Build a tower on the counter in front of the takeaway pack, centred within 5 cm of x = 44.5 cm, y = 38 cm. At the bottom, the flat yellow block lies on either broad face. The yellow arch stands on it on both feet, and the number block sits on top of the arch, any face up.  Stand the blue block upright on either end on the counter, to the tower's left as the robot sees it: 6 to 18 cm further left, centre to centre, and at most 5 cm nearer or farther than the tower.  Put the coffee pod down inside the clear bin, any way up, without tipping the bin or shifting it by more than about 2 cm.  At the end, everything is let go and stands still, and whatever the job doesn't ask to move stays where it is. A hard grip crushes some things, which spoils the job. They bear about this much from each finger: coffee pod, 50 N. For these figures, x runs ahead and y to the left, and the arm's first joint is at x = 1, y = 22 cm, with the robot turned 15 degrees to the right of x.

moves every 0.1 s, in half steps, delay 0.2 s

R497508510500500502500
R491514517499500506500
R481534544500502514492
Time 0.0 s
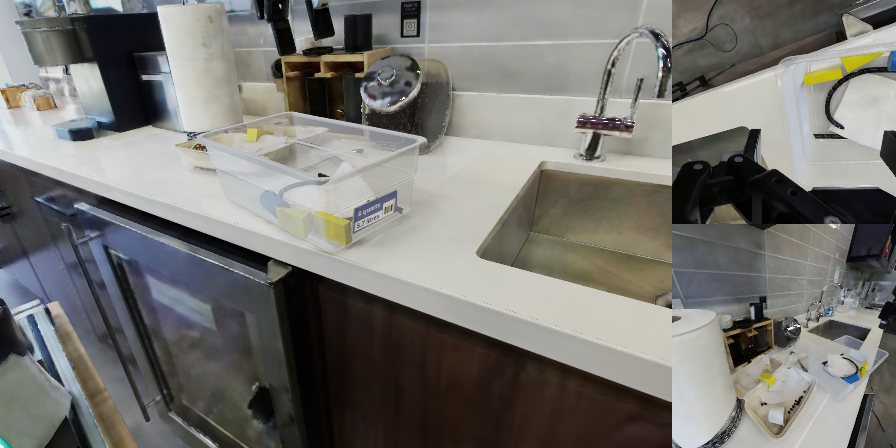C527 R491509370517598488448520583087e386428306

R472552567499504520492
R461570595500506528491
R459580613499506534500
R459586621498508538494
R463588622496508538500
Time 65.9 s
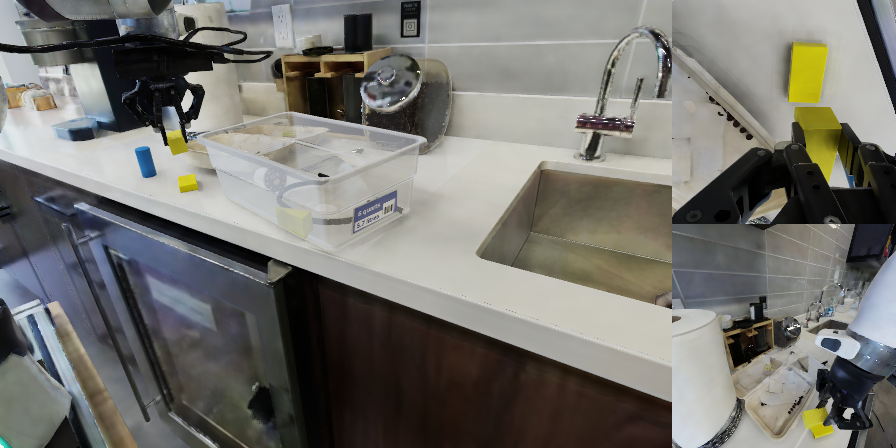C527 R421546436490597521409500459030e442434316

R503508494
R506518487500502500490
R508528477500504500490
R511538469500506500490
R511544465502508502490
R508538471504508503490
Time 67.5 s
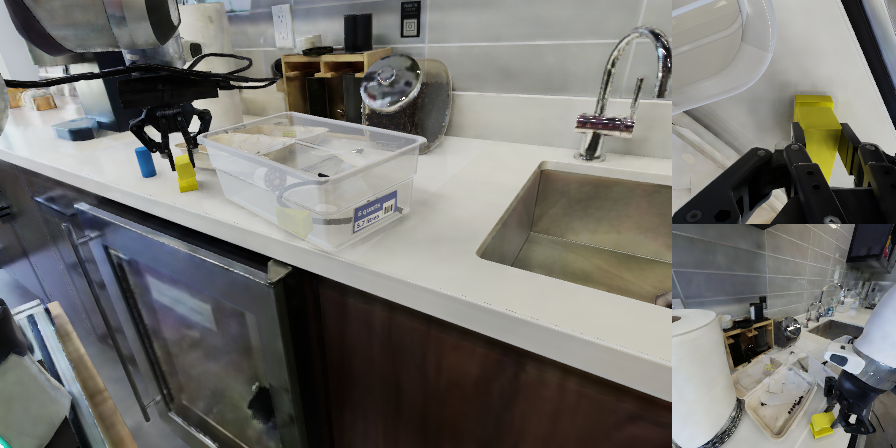C527 R425556428493598519408501461030e440433316

R491512503505504505490
R490510502505502505490
R490508502503502505490
R490508502503502505490
R490506500
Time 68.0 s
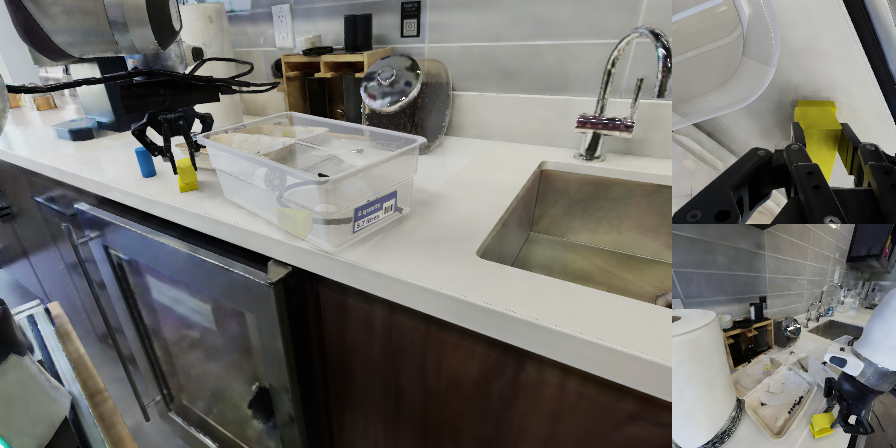C527 R425558429493598520408501462030e440433317

R494504501
R496502499
hold
hold
hold
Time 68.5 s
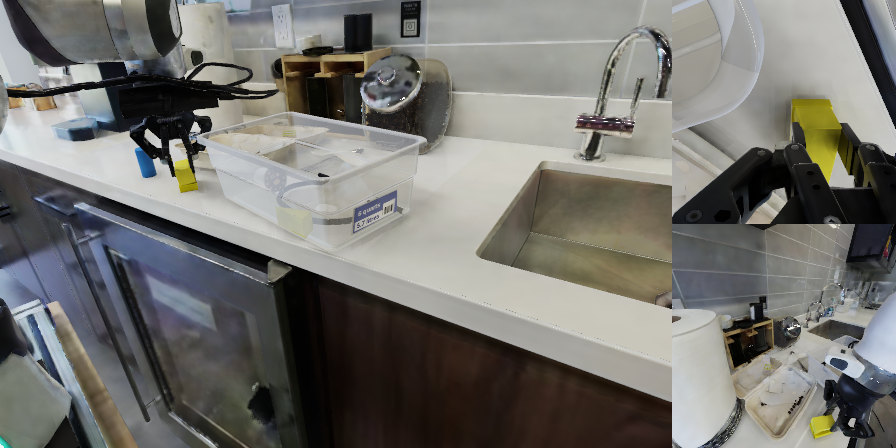C527 R424559429491597521407500463030e440433317

hold
R500498500500500500520
R500498500500500500520
R500498500500500500520
R500498500500500500513
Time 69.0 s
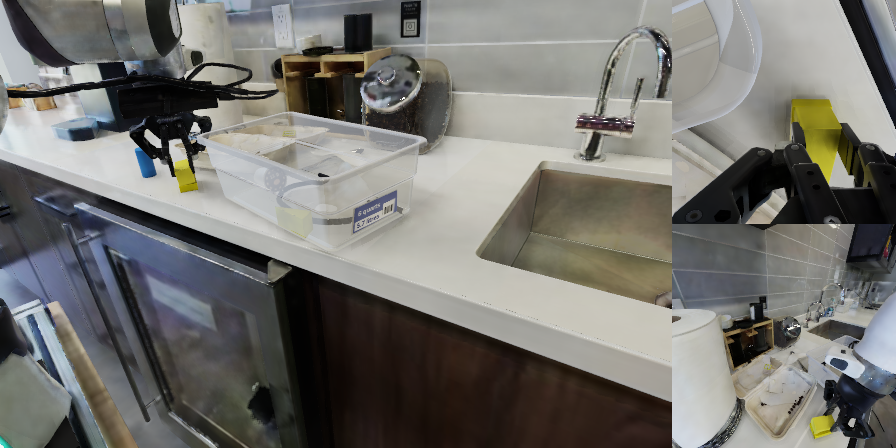C527 R424559429491597521407500463037e440433317

R500492500
R500484500
R503464505
R507444509500502500500
R526428526496508497500
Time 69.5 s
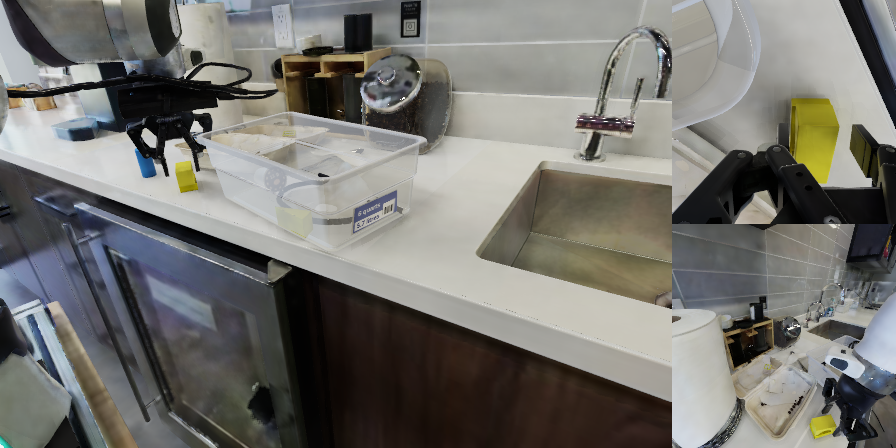C527 R423557429491597521407500463050e441433317

R544416545494514497500
R566416573490522497500
R577420593486528496500
R581430607483530495500
R587440618481530493500
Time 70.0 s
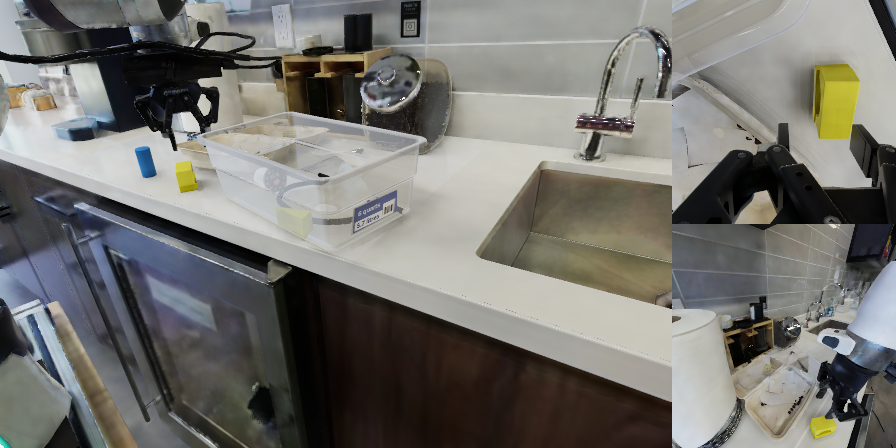C527 R432544439494598520404499473050e440434320

R586456616481526489500
R569462591486518488500
R569464589488516488500
R575474590487516490500
R584490598486518496500
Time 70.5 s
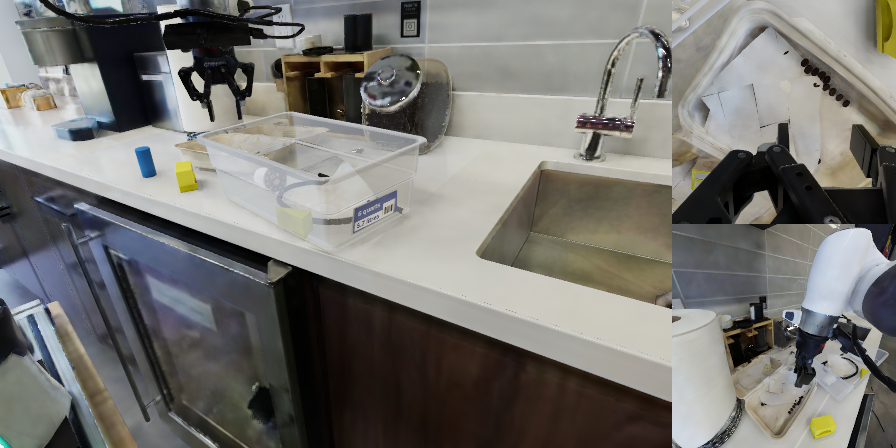C527 R445539459500599514401502489050e437435338

R587506604486518500495
R585524610487518504495
R577536605487516508500
R570542600486514510500
R551536577486512510500
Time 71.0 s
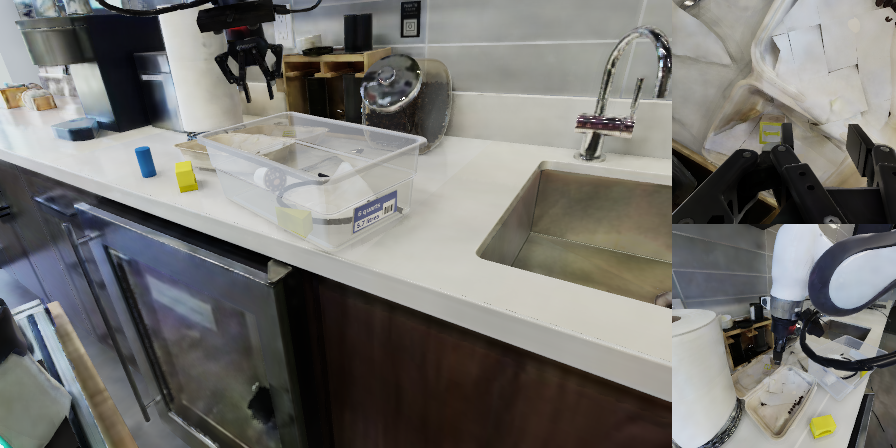C527 R460536475508599511400508499044e441442352

R538530558489510508500
R519520535491506507500
R510514516491502507500
R504510503493502505500
R503510496493500505500
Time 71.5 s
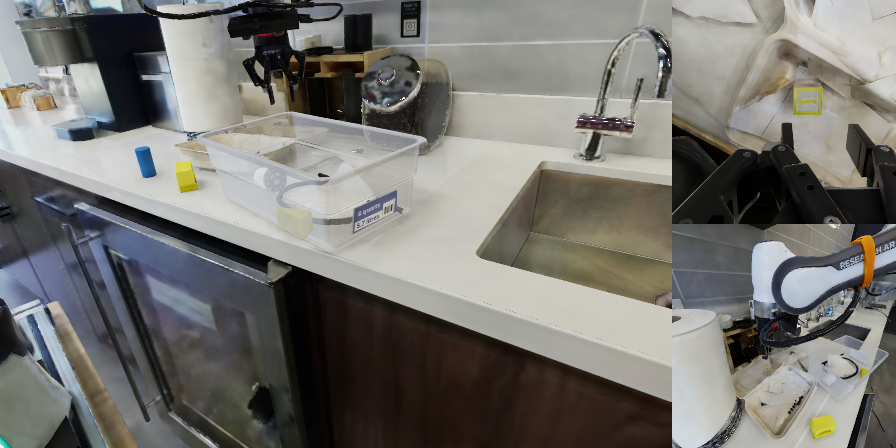C527 R467540486506599508400506504044e447453363

R501512492491500503500
R501512492491500503500
R501512496493500503500
R500508498
R500506500
